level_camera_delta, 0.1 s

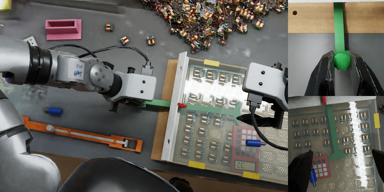R 202 582 133, -48 87 12, 28 1 96, 79. L -5 674 153, 57 82 -8, -18 3 -98, 18. Camera 724, 0 97 23, 100 0 0

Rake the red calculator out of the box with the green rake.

R500500500500500500501 L495500500498502500482
